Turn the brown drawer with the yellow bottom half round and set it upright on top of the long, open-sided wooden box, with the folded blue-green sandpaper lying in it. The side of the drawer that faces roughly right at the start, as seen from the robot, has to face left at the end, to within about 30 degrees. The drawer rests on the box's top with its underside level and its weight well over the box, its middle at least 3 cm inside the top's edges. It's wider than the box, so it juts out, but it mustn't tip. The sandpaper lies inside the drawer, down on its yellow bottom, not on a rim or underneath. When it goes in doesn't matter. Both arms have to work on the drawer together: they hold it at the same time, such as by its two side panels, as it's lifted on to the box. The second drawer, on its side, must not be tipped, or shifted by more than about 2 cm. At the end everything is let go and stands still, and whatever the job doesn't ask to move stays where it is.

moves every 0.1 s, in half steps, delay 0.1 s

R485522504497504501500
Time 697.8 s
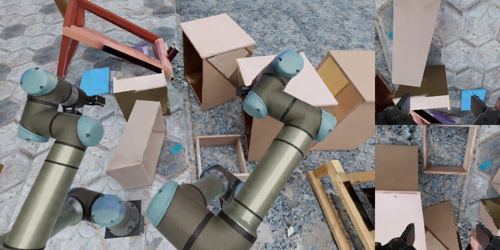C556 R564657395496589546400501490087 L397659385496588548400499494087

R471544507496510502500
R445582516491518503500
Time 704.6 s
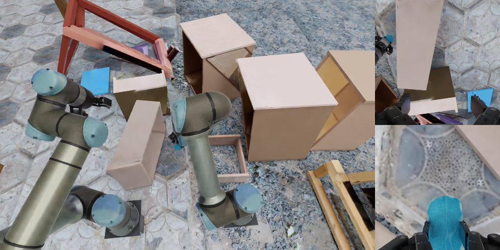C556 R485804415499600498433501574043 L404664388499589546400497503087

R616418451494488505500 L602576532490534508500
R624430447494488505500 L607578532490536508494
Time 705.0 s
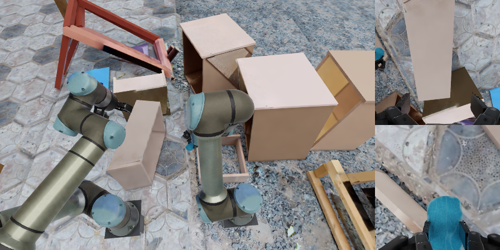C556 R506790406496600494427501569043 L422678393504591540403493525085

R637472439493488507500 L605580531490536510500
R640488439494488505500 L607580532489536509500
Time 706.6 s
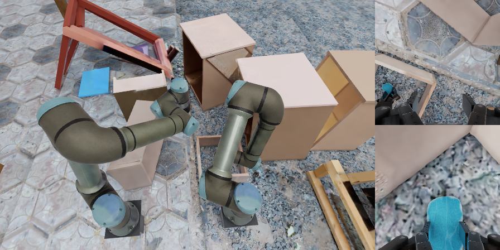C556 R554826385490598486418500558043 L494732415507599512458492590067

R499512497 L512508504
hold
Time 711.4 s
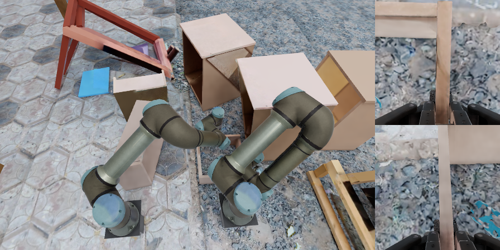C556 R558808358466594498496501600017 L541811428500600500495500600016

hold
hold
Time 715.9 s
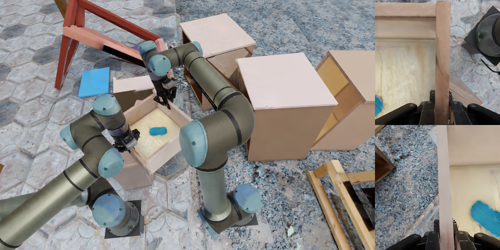C556 R472697412525594476430500429017 L432699351500600500430500428016

R346498515500444500490 L478504461499444502490
R346500508500444500490 L478504468499446502490
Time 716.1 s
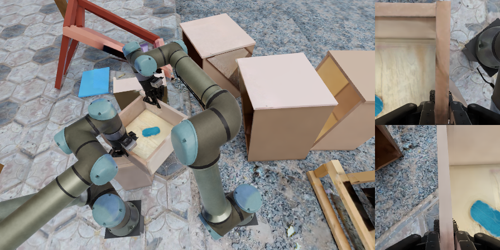C556 R458697414528594480443500418017 L430699347500600500444500417016

R342500503500446500490 L475506473499448502490
R354508496500448500490 L482512480500450500490
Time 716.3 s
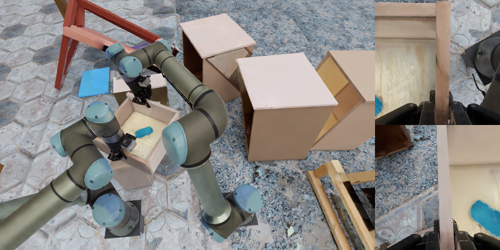C556 R448697415531594484455500411017 L428699345500600500455500411016

R364512493500450500490 L492518487500450500490
R392520491500454500490 L508524496500454500490
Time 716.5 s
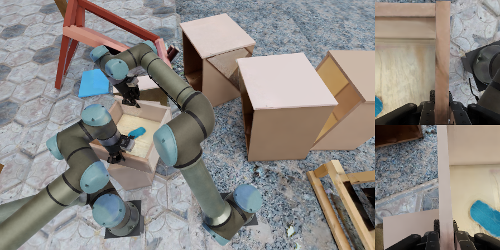C556 R431698415533594491474500404017 L426700342500600500474500403016

R409522491500458500490 L517526500500458500490
R440526492500468500490 L519528504500470500490
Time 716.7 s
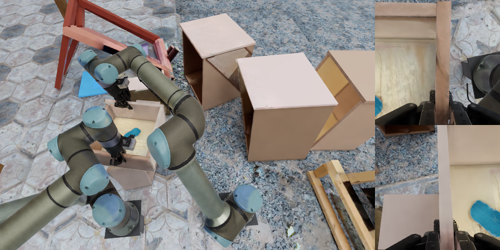C556 R422700415534594496488500401017 L427701342500600500488500401016

R457526492500476500490 L517530504499478502490
R481516496500488500490 L509520504499490502490
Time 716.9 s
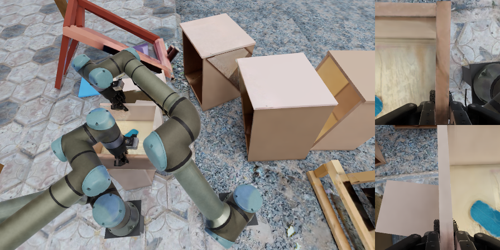C556 R417702414535594499496500400017 L428703342501600500496500400016

R491508496 L503512502
L500504500
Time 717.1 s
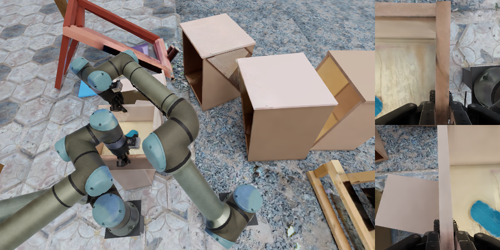C556 R415704414535594500501500400017 L429705342500600500501500400016

L499504502
L502502501
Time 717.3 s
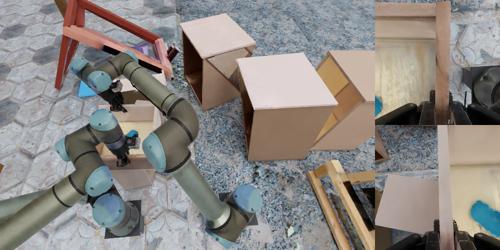C556 R415704414535594501501500400017 L429705342500600500501500400016

L499502502
hold
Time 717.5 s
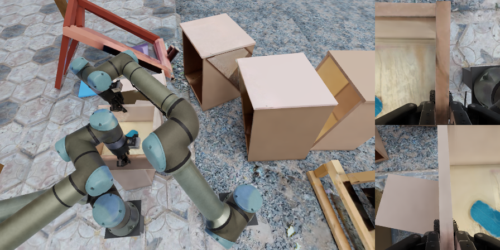C556 R415704414535594501501500400017 L429705342500600500501500400016

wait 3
R499512497 L500516500
R499526497 L500528500
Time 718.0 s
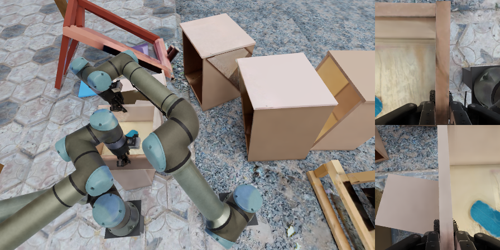C556 R415704414535594501501500400017 L429706342500600499501499400016

R499530497 L500534500
R499518497 L501524503
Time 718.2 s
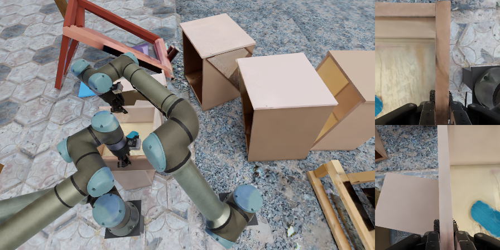C556 R415708414535594500501500400017 L429708342500600499501499400016

R499510497 L501518503
R499508497 L501516503
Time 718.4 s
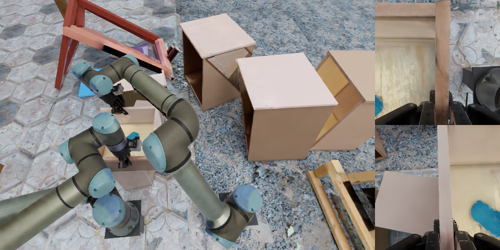C556 R415709414535594500501500400017 L429710342500600499501499400016

R499504497 L500512500
L500506500
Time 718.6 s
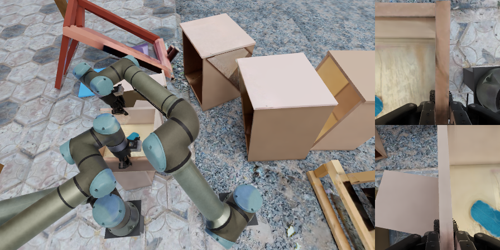C556 R415710414535594501501500400017 L429712342500600499501499400016

hold
hold
